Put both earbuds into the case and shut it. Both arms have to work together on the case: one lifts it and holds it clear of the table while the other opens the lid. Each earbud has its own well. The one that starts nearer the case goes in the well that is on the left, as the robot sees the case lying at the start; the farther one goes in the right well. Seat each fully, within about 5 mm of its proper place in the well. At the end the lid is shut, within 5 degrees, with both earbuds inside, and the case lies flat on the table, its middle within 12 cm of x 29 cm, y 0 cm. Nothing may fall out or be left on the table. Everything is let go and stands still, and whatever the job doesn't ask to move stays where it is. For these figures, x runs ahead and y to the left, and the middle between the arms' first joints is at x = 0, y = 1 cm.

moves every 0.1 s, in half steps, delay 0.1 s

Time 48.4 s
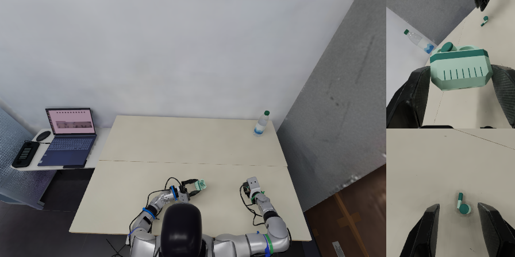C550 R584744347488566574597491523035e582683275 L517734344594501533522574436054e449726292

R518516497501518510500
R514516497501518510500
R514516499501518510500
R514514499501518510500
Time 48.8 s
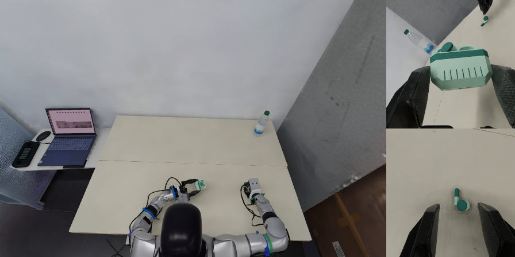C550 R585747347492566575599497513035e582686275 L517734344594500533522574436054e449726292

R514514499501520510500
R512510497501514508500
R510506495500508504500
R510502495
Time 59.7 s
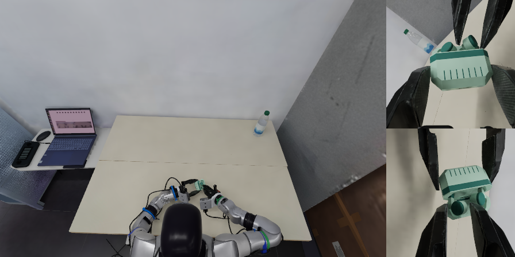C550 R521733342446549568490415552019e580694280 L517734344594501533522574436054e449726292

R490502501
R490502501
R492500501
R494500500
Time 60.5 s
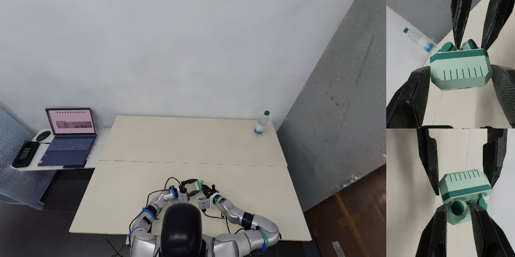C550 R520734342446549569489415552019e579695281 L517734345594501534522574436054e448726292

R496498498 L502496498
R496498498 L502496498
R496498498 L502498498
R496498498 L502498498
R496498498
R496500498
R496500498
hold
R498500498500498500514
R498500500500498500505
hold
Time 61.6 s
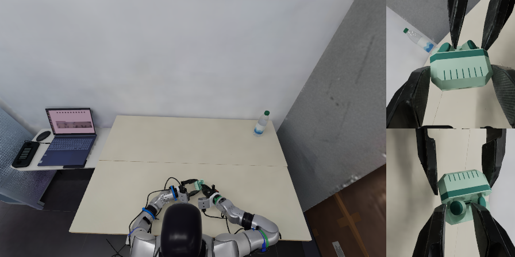C550 R519733342446549569489415552024e579695281 L516734345594501533522574436054e448726292

hold
hold
hold
hold
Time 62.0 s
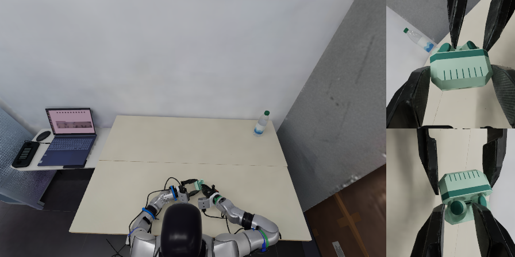C550 R519733342446549568489415552024e579695281 L516734345594501534522574436054e448726292

R498502498
R500502496
R508500495
R514498495
R525496492
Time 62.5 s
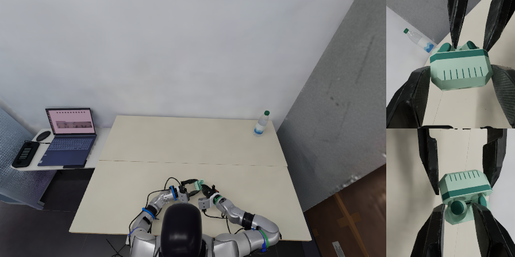C550 R520733342445549568489415552024e579694281 L517734344594501533522574436054e448726292

R536492495
R535490511489496493500 L498504504
R526488528481490485500 L496504504
R523488536473484482500 L496504502
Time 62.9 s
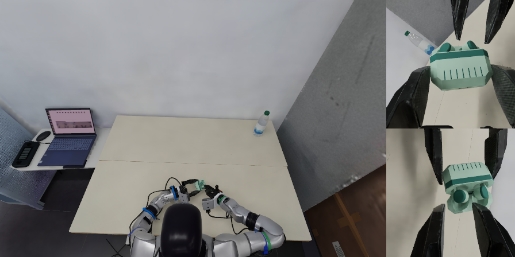C550 R523732341444552564485417554024e581690279 L517733344595500533522574437054e449726292

R527494536470486480500 L496506502
R522506532479492488500 L498504502
R518514531490500495500 L498506502
R518518527496506498500 L498504500
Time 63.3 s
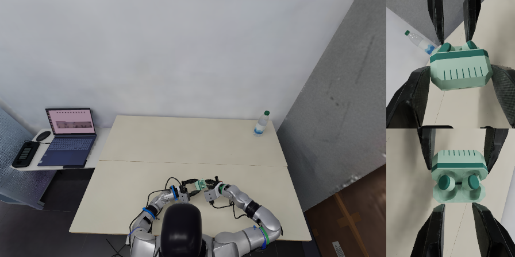C550 R525731347443565550471427563024e579689285 L517733344594500533522574437054e449726292

R516510523 L498504500
R509506515 L498504500
R501504512 L496506500
R497506510 L496506500
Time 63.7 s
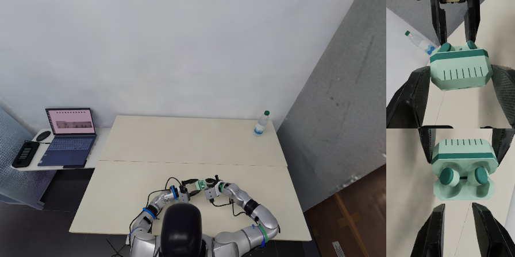C550 R525734349443566549472429564024e578691286 L517733344594500533522574437054e449726292

R495504510 L496506502
R495504510 L496506502
R499500508 L498506500
R500498506 L498504500
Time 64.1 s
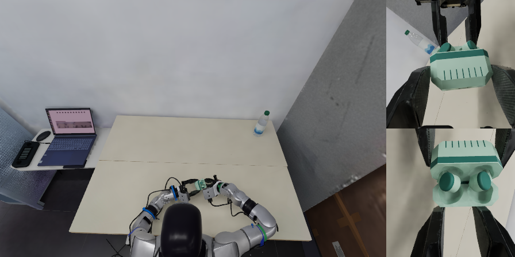C550 R524735350444567550472429564024e577692288 L517733345594500533522574437054e449726292

R500496504
R500496504
R500496504
R500496504
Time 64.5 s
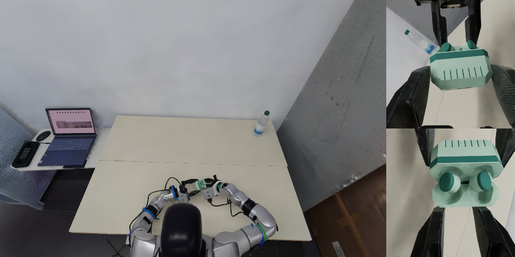C550 R524735350445567550472429564024e577693288 L517733345594500533522574437054e449726292

R500496504
R500496504
R500496504
R502498504
R502498502
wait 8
R500494494
R497490488502500498500
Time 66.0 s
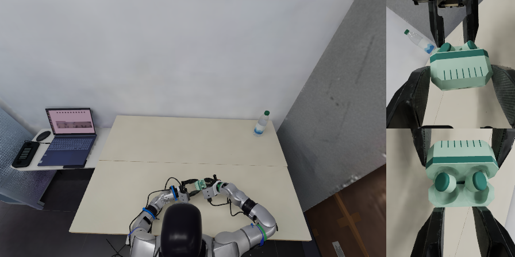C550 R524735350445566550472428564024e577692288 L517733345594500533522574436054e449726292

R495486482
R492486479
R490486477
R488488477
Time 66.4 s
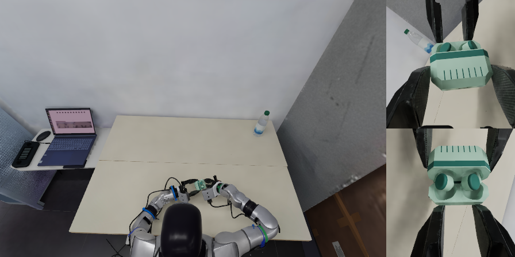C550 R524732348446567552471428563024e578691286 L517734345594501533522574436054e448726292

R486490479
R489492483
R495496488
R497500492
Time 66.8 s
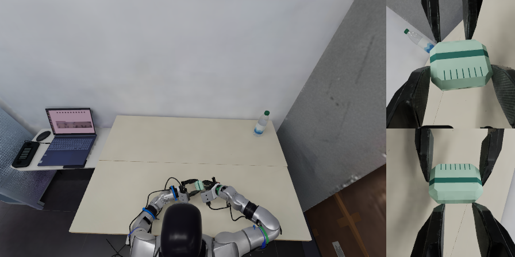C550 R521730344445566551471428563024e579689285 L517734345594501533522574436054e448726292

R500502494
R500502494
R509496491
R519490489
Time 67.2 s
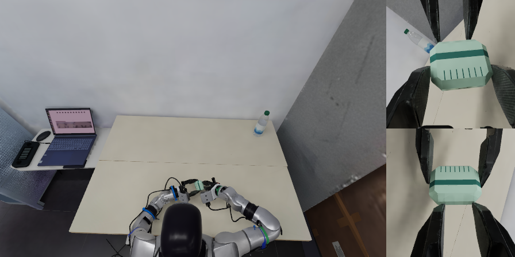C550 R521729344445566551471428563024e579688284 L517734345594501533522574436054e448726292

R529480484
R529476482
R517484487
R503494492
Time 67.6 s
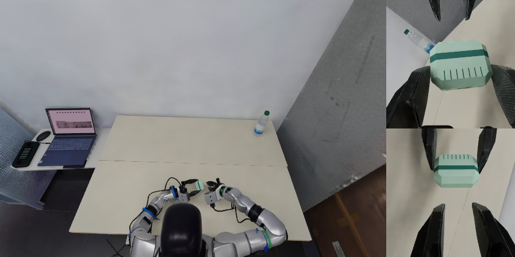C550 R526726341446567552471428563024e580684280 L517734344594500533522574436054e449726292

hold
R502502498
R504504500
R504504500
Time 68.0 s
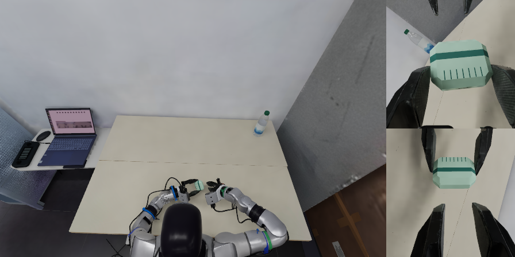C550 R526725341445566551471427562024e581682279 L517734344594500533522574436054e448726292

R504504500
R504504500
R504504500
R506504500
R506504500
R504504500
R504504502
R504504502
R522498498493510509500 L498502500486498505490
R538492495487518519500 L498504500473496510490
R552490496486524527500 L494506496463494513490
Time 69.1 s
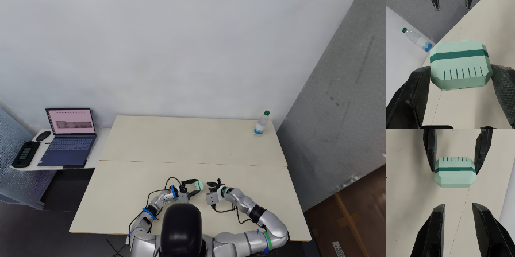C550 R528725340444566551475428565024e581681278 L517734345594504533521572433054e448726292

R554490500486526529500 L492510495459494513490
R554492500486526529500 L487514493459494515490
R554494502486526531500 L486516495459494515490
R552500500486526531500 L481520493459492515490
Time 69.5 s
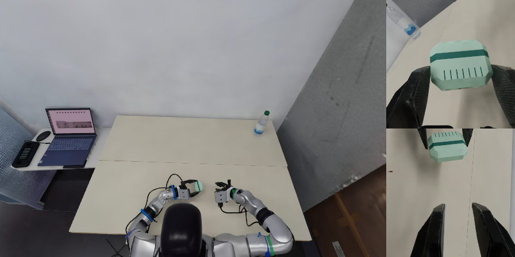C550 R537723339442561554496432573024e581676273 L515736343592520533517556419054e445726290

R550502502486526529500 L479524494459492515490
R538502501486526527500 L479526494459492515490
R530502502486528527500 L479530494459492515490
R520502500489520519500 L479528494461492515490
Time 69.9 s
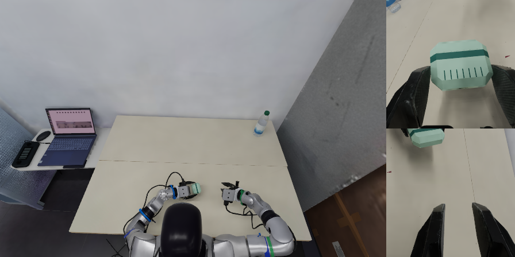C550 R544724339440556558518439577024e581674271 L512740342588537530516536408054e443724291

R514504501495512508500 L479530494461494515490
R510504501498506502500 L482534495461494515490
R508506501 L484536497461492515490
R508506499 L486530499473494512490
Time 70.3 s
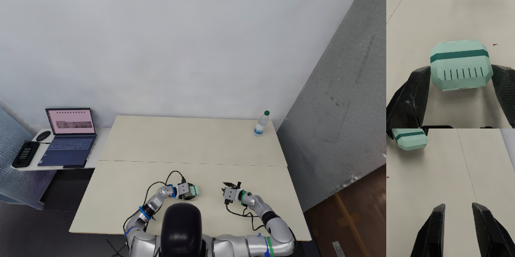C550 R545723340440553560526442577024e580674271 L510745340584550522517515403054e443723293

R508506499 L492528497477496510490
R508506499 L494526496479496508490
R508506499 L494524498479496508490
R508506499 L494522498481496507490
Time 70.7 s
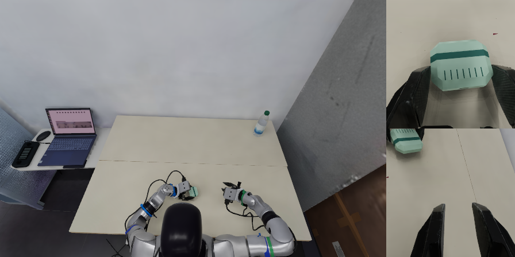C550 R545723340440553560526442577024e580674271 L509750340580558517519502402054e444722295

R508506499 L494514500488498507490
R508506499 L496514500494498504490
R508506499 L496516500
R506504500 L496516502
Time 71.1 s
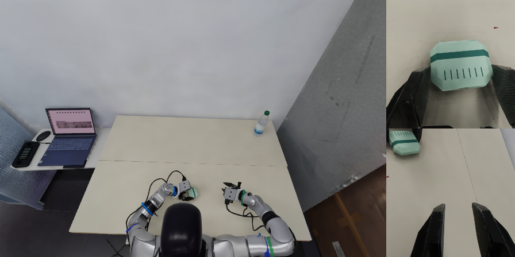C550 R546724340441554560527443578024e580674271 L508752339578561513520496402054e445722297

L496514502
L496510502
L496508502
L496506502
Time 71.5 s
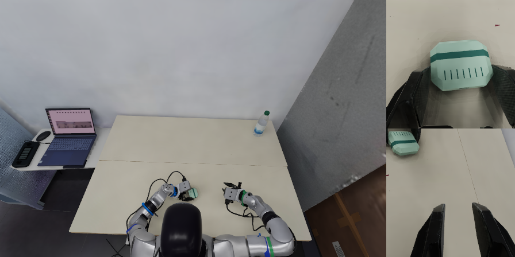C550 R546724339441554560527443578024e580674271 L508753339579560513520495402054e446722296

L496506500
L496506500
L496506500
L496506500
L496506500
L496506500
L496506500
L496506500
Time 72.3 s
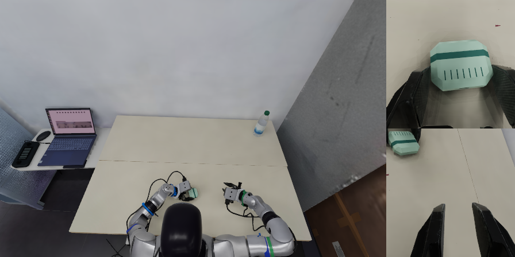C550 R546724339441554560527443578024e580674271 L508753339579560513519496402054e446722296

L496504500
L496504500
L496504498498498500518
L496504500498498500518
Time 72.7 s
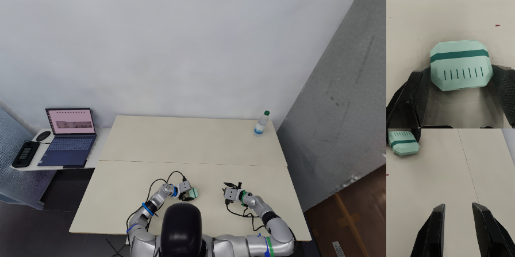C550 R546724339441554560527443578024e580674271 L508753339579560513519496402055e446722296

L496504500500500500514
L496502502
hold
hold
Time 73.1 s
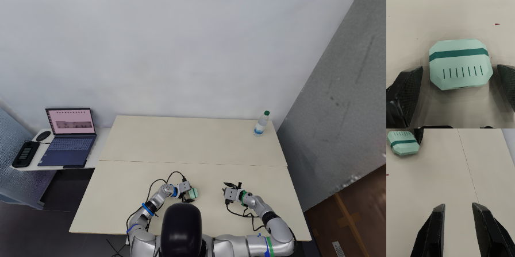C550 R546724339441554560527443578024e580674271 L508754339579560513519496402070e446722296

hold
L490488501
L482474499
L474454496
L473436494
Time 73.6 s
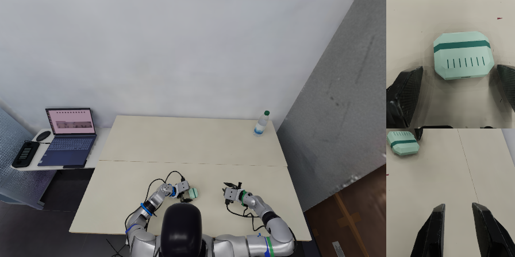C550 R546724339441554560527443578024e580674271 L505752339577562514520497402070e444721296

L473432492
L475434494
L490452497
L498472500
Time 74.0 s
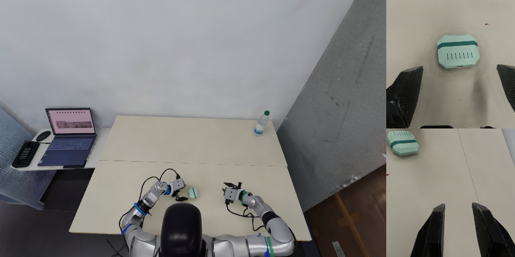C550 R546724339441554560527443578024e580674271 L500743338577562514520496402070e439718296

L504484502
L504486502
L502488504
L502488504
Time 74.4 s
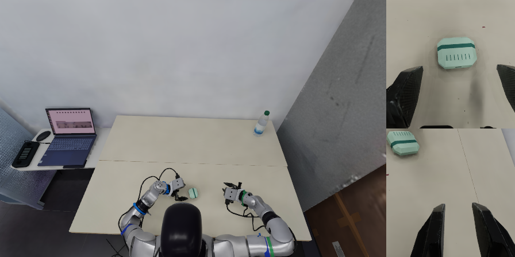C550 R546724339441554560527443578024e580674271 L500742338577562513520496402070e439717296

L502488504
L502488504
L502488504
L502490504
L502490504
L502488504
L502490504
L502490504
L502490504
L502488504
L502488504
L502490504
L502492502
L502492502
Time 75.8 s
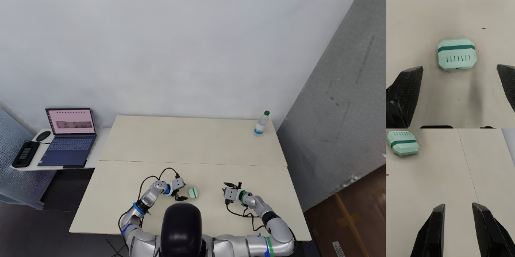C550 R546724339441554560527443578024e580674271 L500741338578561513520496402070e439717296

L502492502
L500494502
L500494502
L500494502
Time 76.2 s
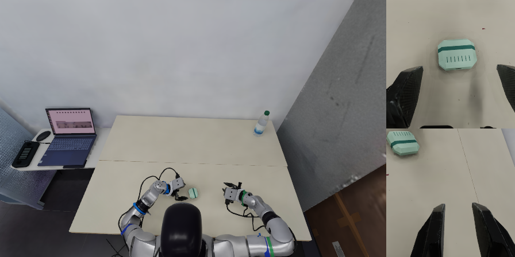C550 R546724339441554560527443578024e580674271 L500741338578561513520496402070e439717296

done
